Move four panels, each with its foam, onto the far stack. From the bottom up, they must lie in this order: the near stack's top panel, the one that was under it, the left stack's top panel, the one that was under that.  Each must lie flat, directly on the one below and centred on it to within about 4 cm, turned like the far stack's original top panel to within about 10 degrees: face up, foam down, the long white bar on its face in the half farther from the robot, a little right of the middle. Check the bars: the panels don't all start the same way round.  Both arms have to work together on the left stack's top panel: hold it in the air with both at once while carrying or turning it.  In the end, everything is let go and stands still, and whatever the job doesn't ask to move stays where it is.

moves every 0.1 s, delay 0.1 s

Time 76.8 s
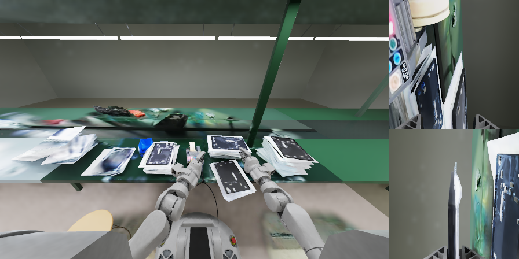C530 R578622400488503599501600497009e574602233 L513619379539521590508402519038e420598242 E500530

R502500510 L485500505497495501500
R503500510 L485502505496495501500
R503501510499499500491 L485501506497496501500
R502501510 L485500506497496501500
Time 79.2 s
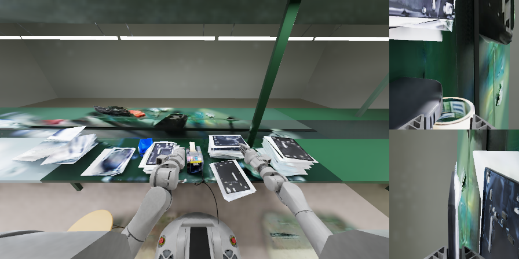C530 R586629421484510598502599490009e579602257 L480620390507546588503411546032e427601249 E500530

R500501508 L488500506497496500500
R500501509 L485501506496495500500
R499502509499499501491 L485500506496495500500
R499502509 L486500507497496500500
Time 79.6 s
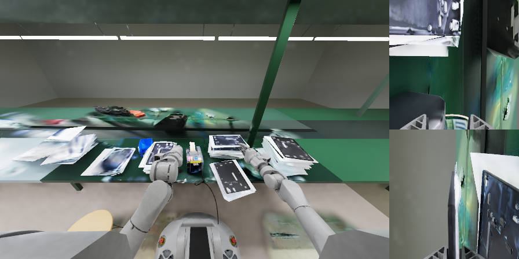C530 R587631424483511598503599489009e580601261 L475620392502550586500414550032e430601251 E500530

R499501507 L489500505498497500500e510502503
R499502505 L488501505497497500500e512503502
R498503503 L490504504496497500500
R498505503 L488503505496496500500
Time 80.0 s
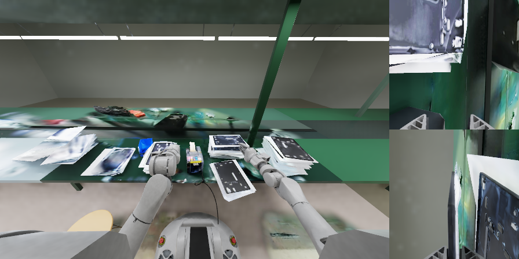C530 R588632426483512598502599489009e580600264 L470620394498553585498415553032e434602252 E500530

R498505503 L487502506497496500500
R498505504500499499491 L494506503495497498500
R498504504 L495506503495497498500e561501490
R498504503 L501507502496498497500e549497497
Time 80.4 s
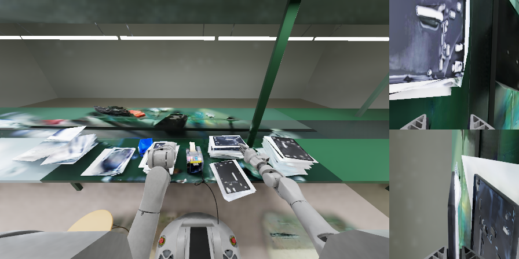C530 R588634427483512598503599488009e580600266 L462620396492557582495418557032e451604250 E500530

R498503502 L499504502497498498500
R497503501 L500505503
R497503501 L502507504
R496504500 L501509504e483502505
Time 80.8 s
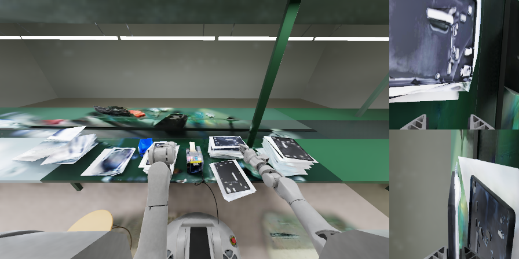C530 R588636428483512598503599488009e580599268 L461622397491559580492420559032e460603250 E500530

R496503500 L501508503e480503506
R496503500 L498508503
R496503500 L500507503499500500500
R496503500 L501506503
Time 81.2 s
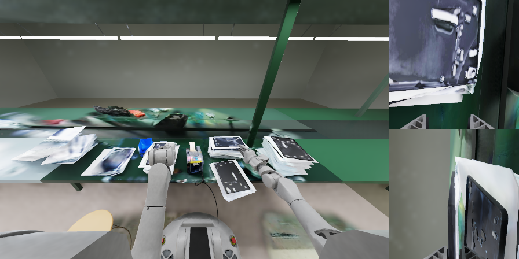C530 R589638428483512598503599488009e580599268 L461625398491560580493420559032e456604251 E500530

R496502500 L500505502e490501505
R496502500 L500505502e488501505
R496502500 L500505503
R496502500 L501506502500500500500
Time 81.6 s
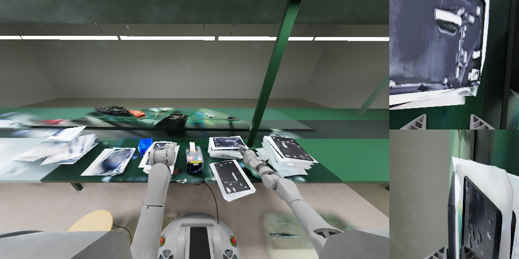C530 R589639428483512598503599488009e580599269 L460627399490560579492420560032e454604252 E500530

R496502500 L502505503
R495503500 L502506502
R495504500 L501506502499500500500
R496504500 L501505502e493500505
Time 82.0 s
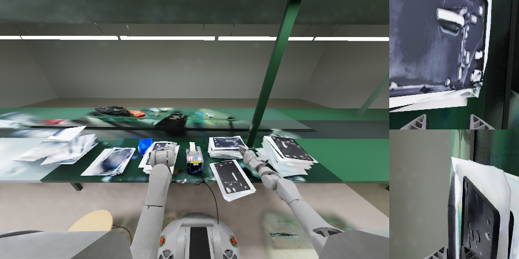C530 R589639428483511598503599489009e580599270 L460629400490560579492420560032e453604252 E500530

R496504499 L500505502e492500505
R495505499 L501506502
R495504499 L501504502
R496504499 L502501501
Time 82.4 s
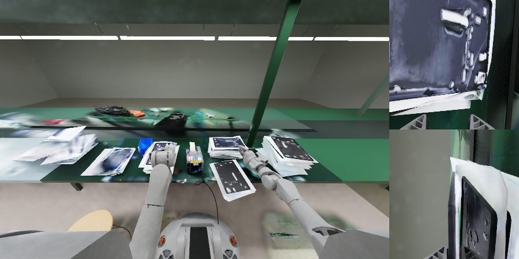C530 R589639428483511598503599489009e580599270 L460630400490560579492420560032e451604253 E500530

R495503499
R495503499
R495503499
R495503499
R497502500
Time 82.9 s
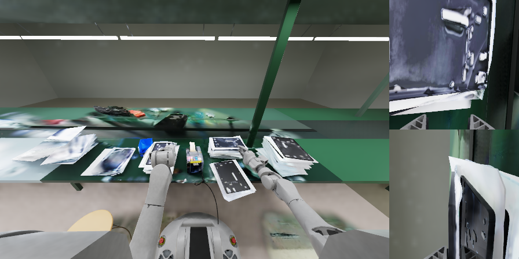C530 R588640428482511598503599489009e580599270 L460630400490560579492420560032e451604253 E500530

R498501500
R498501500
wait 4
R500497500498500500514 L500506501
R500493500497500500514 L500512501500499500500
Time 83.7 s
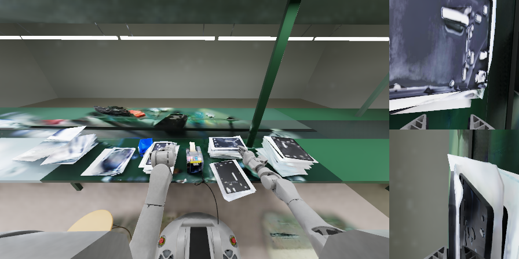C530 R587640428482513597504599487009e580599270 L460631400490560579492420560032e451604253 E500530

R503491500498500501513 L499512501
R504493500499501501510 L499513499
R505495500499501500509 L499514499
R506495500498501500505 L499517499
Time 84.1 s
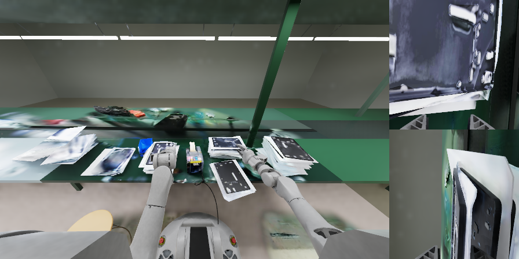C530 R586639428481517597504599484028e580599268 L460636401490560579492420560032e451604253 E500530

R507495500 L498511499
R508495495 L494510498e490500499
R508498489 L490511498e488500498
R508499485 L488508498
